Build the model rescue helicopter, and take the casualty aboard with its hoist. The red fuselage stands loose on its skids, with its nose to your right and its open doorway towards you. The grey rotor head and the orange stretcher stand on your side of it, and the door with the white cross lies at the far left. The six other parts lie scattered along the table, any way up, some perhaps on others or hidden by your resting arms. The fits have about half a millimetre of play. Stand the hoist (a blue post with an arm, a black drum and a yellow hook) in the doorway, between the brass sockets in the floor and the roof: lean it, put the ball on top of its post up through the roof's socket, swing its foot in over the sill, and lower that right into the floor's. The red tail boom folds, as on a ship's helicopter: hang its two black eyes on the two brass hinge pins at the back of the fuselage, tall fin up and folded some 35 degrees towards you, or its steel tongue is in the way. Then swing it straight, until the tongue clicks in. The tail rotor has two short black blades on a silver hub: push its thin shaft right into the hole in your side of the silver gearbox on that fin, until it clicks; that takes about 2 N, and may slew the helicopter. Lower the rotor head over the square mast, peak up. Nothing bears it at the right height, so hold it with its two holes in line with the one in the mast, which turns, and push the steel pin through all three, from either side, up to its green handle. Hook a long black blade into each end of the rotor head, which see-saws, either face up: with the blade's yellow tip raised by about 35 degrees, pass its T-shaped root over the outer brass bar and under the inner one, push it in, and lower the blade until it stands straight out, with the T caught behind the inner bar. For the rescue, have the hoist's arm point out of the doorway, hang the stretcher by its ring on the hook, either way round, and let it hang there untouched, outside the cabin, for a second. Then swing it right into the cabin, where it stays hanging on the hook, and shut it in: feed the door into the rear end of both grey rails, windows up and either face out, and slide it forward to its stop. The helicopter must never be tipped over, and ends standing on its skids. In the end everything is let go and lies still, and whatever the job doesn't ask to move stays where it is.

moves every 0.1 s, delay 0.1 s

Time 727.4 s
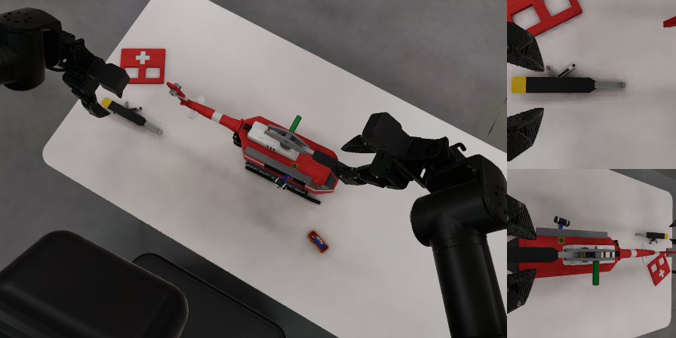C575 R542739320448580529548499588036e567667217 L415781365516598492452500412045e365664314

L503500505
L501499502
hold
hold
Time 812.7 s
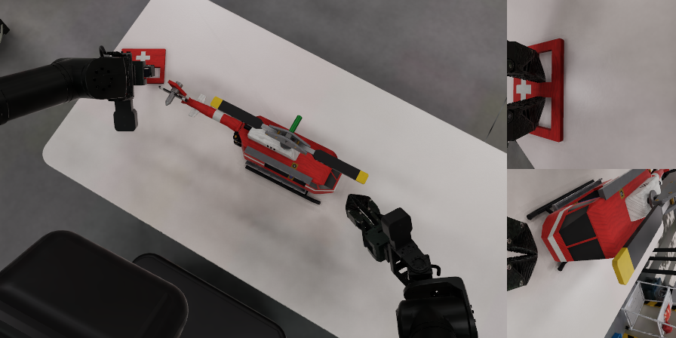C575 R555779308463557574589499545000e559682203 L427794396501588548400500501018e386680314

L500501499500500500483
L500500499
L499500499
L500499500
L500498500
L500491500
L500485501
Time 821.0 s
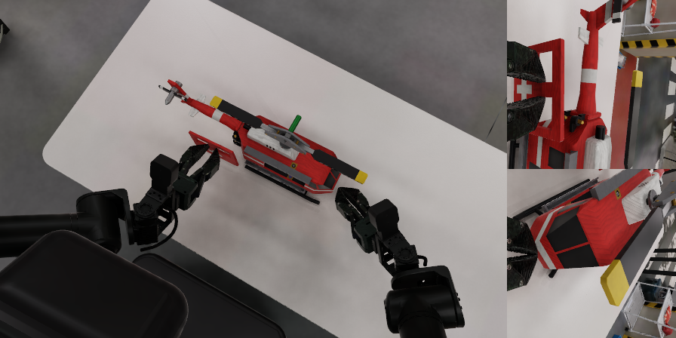C575 R550781313463557574589499545000e557685206 L477774337546547576588490453018e372703272

L503501504
L503500504
L503501505
L504500505
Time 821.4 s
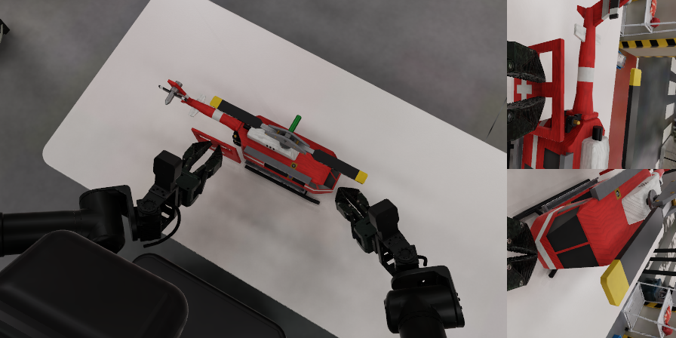C575 R550781313463557574589499545000e557685206 L478774338546547576588490453018e373704273

L502500503
hold
hold
hold
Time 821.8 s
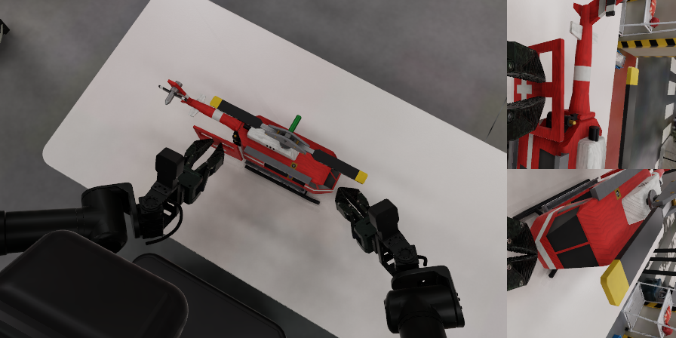C575 R550781313463557574589499545000e557685206 L479774339545547576588490453018e374704274

L500501500
L501501500
L502500500
L503500501
L502500501
L502500500
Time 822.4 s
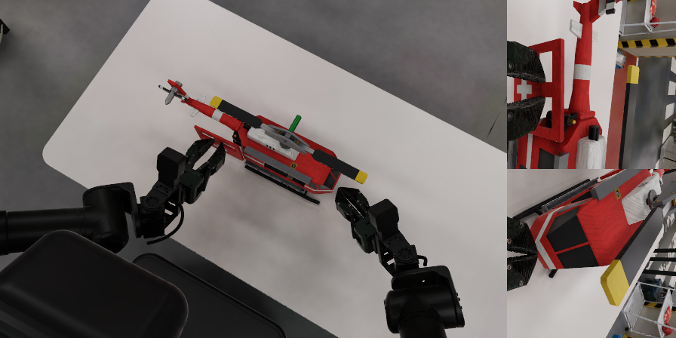C575 R550781313463557574589499545000e557685206 L479774340545547576588490453018e375704274

hold
hold
L501501499
L501500499
L503500498
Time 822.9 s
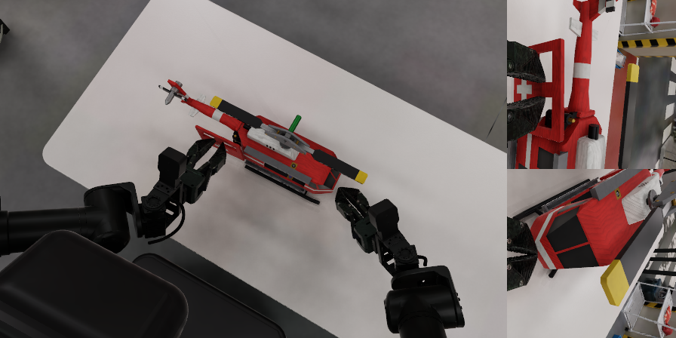C575 R550781313463557574589499545000e557685206 L480774339545547576588490453018e375704274

L504499498
L505500497
L504500497
L503500497
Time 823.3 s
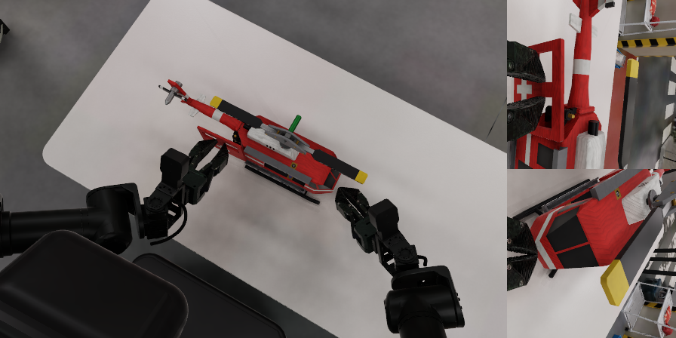C575 R550781313463557574589499545000e557685206 L481774339545547576588490454018e376705273

L504500497
L504501498499501500490
L504502498
L503503498498501500490
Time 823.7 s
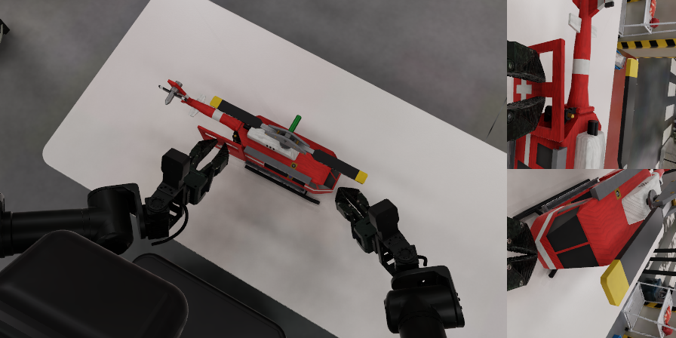C575 R550781313463557574589499545000e557685206 L481774339545547576588491454018e376705274

L503503497497501501490
L502501499
hold
L502500499501500501490
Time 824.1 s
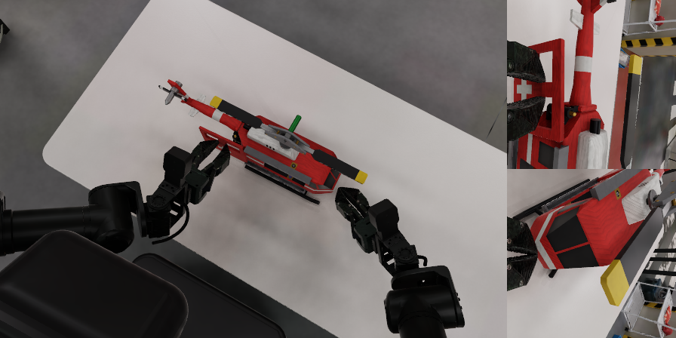C575 R550781313463557574589499545000e557685206 L482775339545549575588490453018e377705274

L503499498501500503490
L503498498502500504490
L504498497502501505490
L504498497502501504490
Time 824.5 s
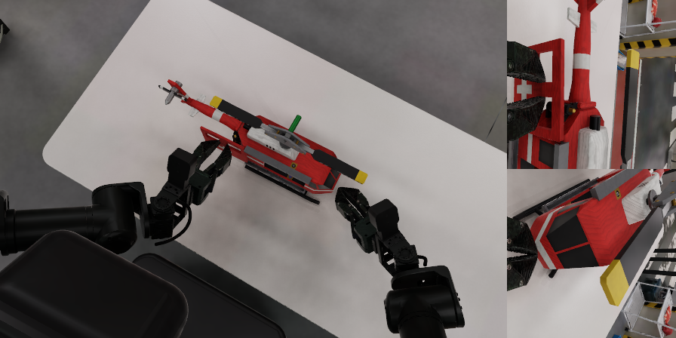C575 R550781313463557574589499545000e557685206 L483774338542549576588496453018e378705275

L505497496503500504490
L506498495502500503490
L507498496
L504499498
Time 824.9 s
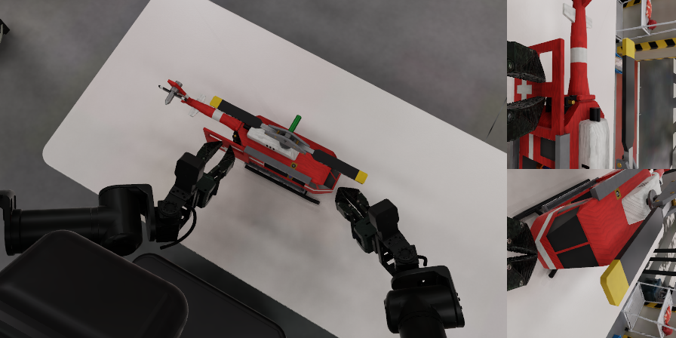C575 R550781313463557574589499545000e557685206 L484773337540549577588501453018e380706275

L503499498
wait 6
L501500499
L502500499
L504500498
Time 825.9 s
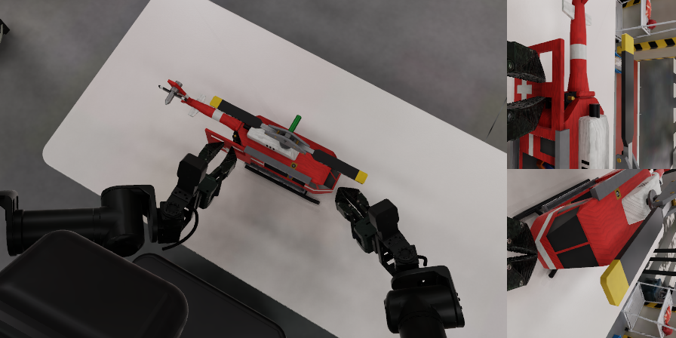C575 R550781313463557574589499545000e557685206 L485773337540549577588501453017e381706275

L505500497
L505500497
L505500497
L504500498
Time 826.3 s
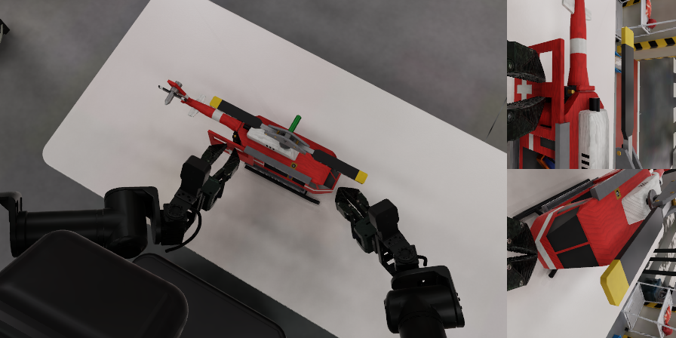C575 R550781313463557574589499545000e557685206 L487773336540549577588501453018e382706274

L503500498
L502500499500500501514
L501500500500500501505
hold
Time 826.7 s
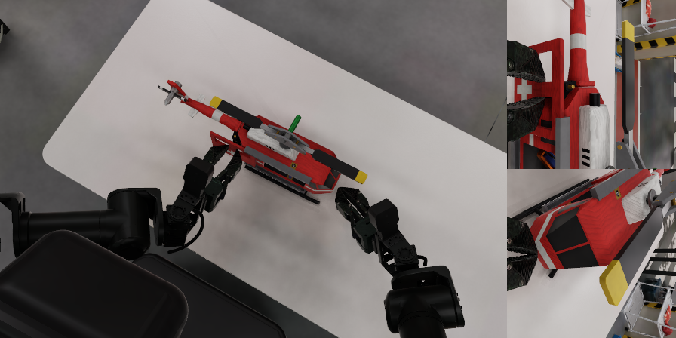C575 R550781313463557574589499545000e557685206 L488773335540549577588501453024e383707274

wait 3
L500500500
L501500499
L504500498
L507500497
